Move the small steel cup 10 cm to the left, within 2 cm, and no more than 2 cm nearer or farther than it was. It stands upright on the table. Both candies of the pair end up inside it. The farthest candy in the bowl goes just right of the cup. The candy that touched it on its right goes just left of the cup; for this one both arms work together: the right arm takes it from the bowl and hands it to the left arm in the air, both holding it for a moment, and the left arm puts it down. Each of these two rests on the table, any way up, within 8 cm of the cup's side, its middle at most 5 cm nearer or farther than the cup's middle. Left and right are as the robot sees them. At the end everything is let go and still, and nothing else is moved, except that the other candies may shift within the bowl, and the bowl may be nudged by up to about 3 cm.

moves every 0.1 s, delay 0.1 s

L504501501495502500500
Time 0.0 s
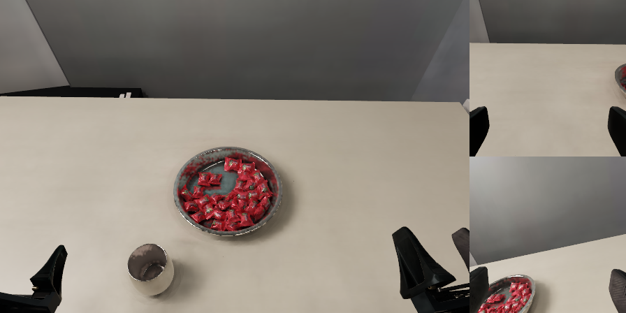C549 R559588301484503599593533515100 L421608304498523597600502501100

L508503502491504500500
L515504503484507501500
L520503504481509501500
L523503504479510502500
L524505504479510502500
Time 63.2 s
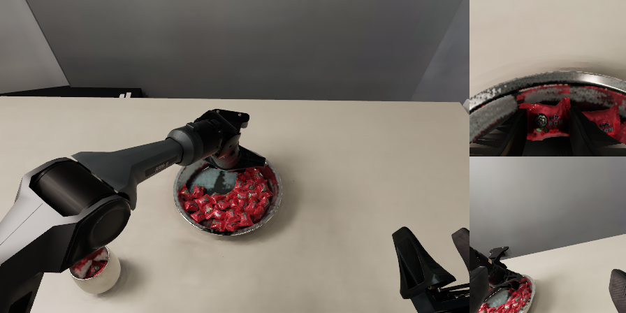C549 R559588301484503599593533515100 L495648376507588548597505477029

L499500500499500500478
L500500500500500500478
L500500499499500500478
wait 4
R495493505495498499495 L499487495
R489485511491496499495 L497473490
R484479516487494498490 L494462483499501501490
R482478519486493498492 L492456478499503501490
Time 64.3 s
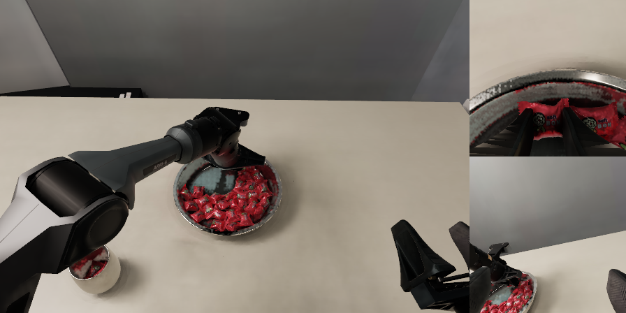C549 R557586304482508598593533515094 L494644375507588547597505477023

R481480519485493498495 L490459473498505502490
R479483523484494498491 L486473465496509503490
R477486527483494497492 L483485459494513505490
R478489527483495497495 L482494460493514505490
R478494530484496496491 L481498461493515505490
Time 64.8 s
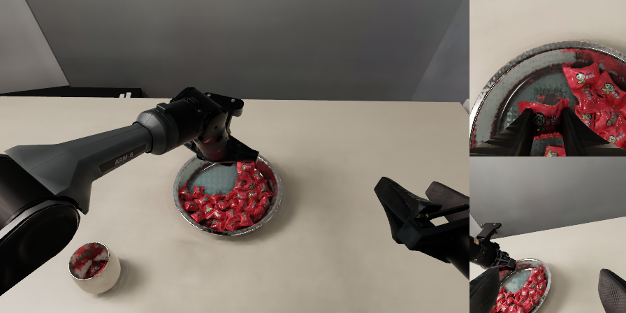C549 R549578313474529592593534516081 L490631364509589544594507467023

R477498533484497495491 L480499461493515505490
R477501534484497495495 L479499463494514505490
R477505535485498494491 L479499464494514504490
R477510534486498494492 L479499464494513504490
R476513535486499494500 L479500464494514504490
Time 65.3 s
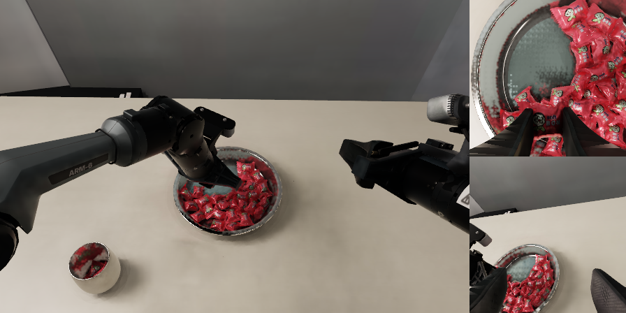C549 R539578327472550582594531513068 L484630350511593534584509447023

R484510525490499495500 L484500473495510503490
R484513523491499495492 L484500473495510503490
R483517525491499494492 L483500470495510504490
R479520530489500494500 L480500465494512505490
R485516522492500495500 L485501473495509504490
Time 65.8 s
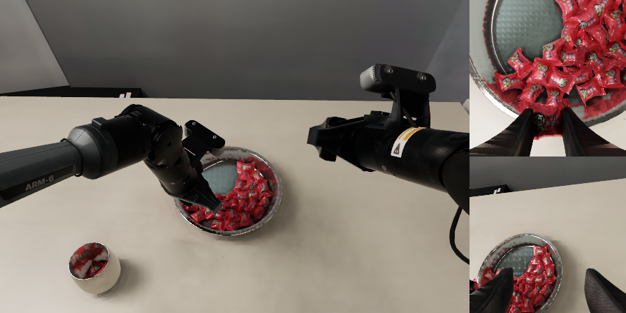C549 R530586340475565572596526510059 L478630338512596526573509432023

R485518520492500495493 L484501472494510503490
R484522521493500494493 L482501470494511503490
R480526526492501493500 L479501464493513504490
R486520519494501494500 L484501472495510503490
R487522518494501494494 L484504471495510504490
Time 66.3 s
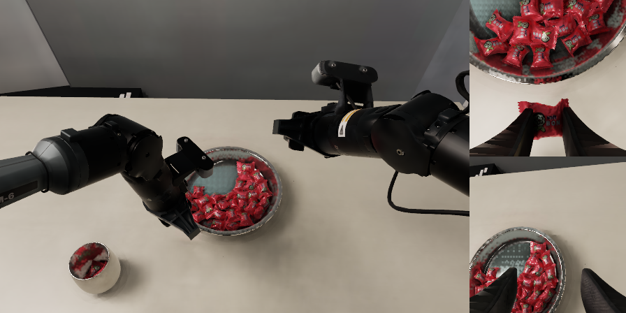C549 R523594348480573565598521507052 L473630328511598519562508422023

R486525518494501494494 L482507468494510504490
R482531522493501493500 L478510461493512505490
R487524515494501495500 L483508469494509503490
R488525514495501494494 L484515472495508502490
R487527515495501494494 L485522474496507502490
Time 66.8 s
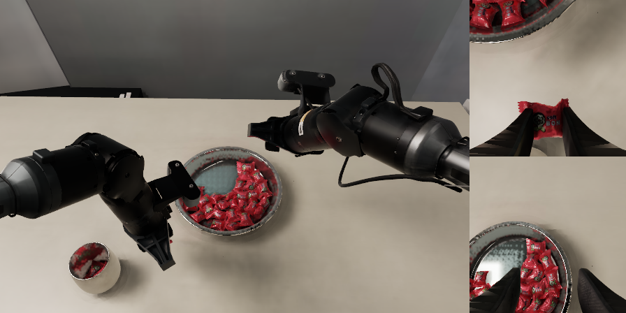C549 R517605355485580558599514505046 L467632317508599512551506414023

R484533518495501493500 L483529473496507502490
R489526512496501494500 L488522481498505501490
R490527511496501494494 L493520489
R489529512496502494494 L497520494
R488532513496502493500 L498521495
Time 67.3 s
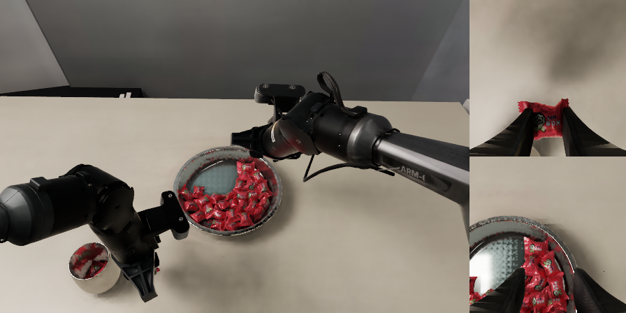C549 R511618361492584553600507504038 L462641309506600507543504410023

R491528510497502494500 L497520495
R493523508497501495500 L498516496
R494518507498501496500 L498513496
R494515506498501496500 L499511497
R496514505499501496500 L498510496
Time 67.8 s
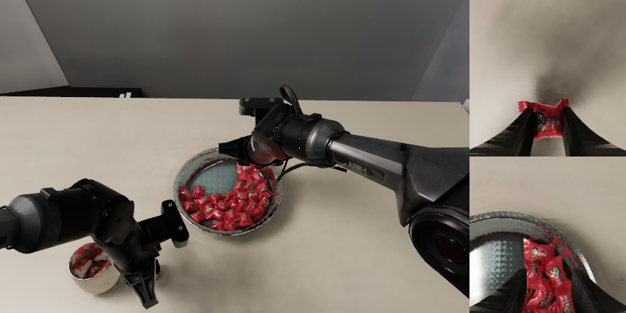C549 R507629364497587550600502502037 L462646309507599508543504410023

R497511504499501496500 L498509496
R498509503499501497500 L498508496
R499507503499501497495 L498507496
R499507503499501497495 L498506496
R499508503499501497500 L498505495
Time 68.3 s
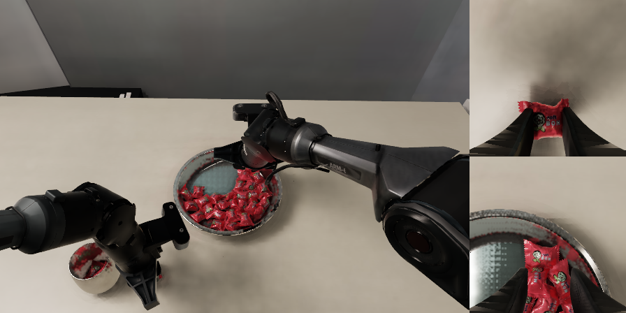C549 R505634366500588548600499501034 L462648309507599509543505410023

R499507502 L498505495
R500504501 L498504495
L498504496
L497504496
L497504496
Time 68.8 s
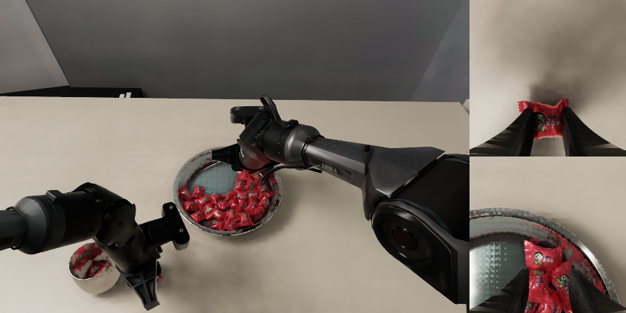C549 R505636366501588547600498501033 L462648309507599509543505410023

L498504495
L498504495
L498504495
L498504496
L498504496
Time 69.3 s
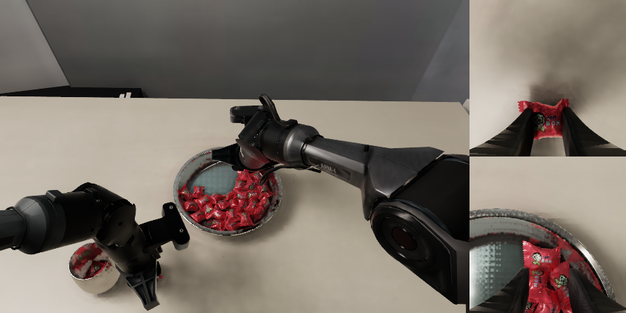C549 R505636367503588548600497501033 L462648309507599508543504410023

L498504497
L498503497
L498503497
L498503497
L498503497
L499503497
L499502498
L499502498
L499502498
L499502498
L499502498
L499502498
L499502498
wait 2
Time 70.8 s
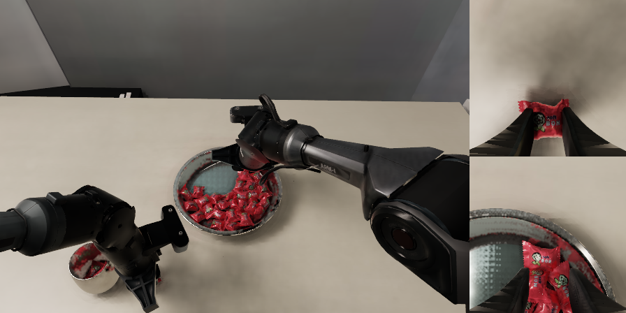C549 R505636367503588548600497501033 L462649308507599507544503410023

hold
hold
R498509507 L500500500500501500523
R495518514 L500500500500501500523
R494526516 L500489500500501500519
R495529516 L501477500
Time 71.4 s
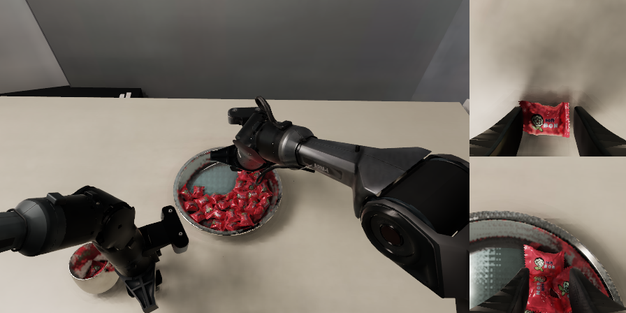C549 R504641369504588547600495501033 L462649308507599507543504410044

R497521512 L503466500501499498500
R498513509 L504460501502499497500
R499505507 L503463501502498496500
R499503506 L502470501502498497500
R500503505 L502475500502497496500
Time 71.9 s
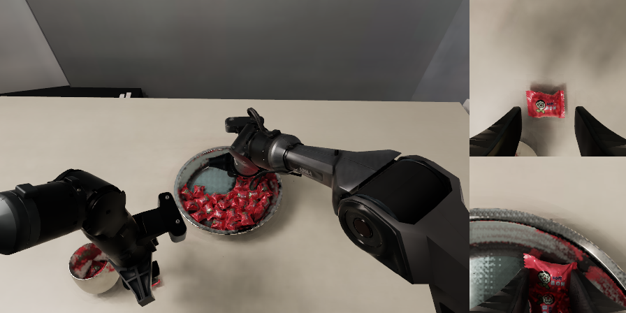C549 R503647371504588547600495501033 L463638308510599509543504410044

R501502504 L502478500502498496500
R501502504 L502480500502498496500
R501501504 L502482501501498497500
R501501503 L502483501501498497500
R502501503 L502486501
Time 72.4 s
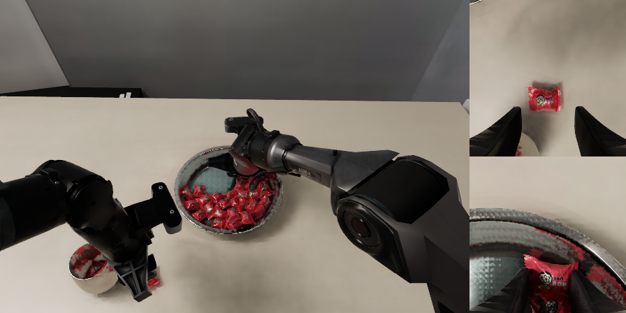C549 R503647371503588547600496501033 L464632308514598511545504411044

R502501503 L502487501502499498500
R502501503 L501486501502499498500
R502501503 L501485501502499497500
R502501503 L501487501
R502501503 L501490501
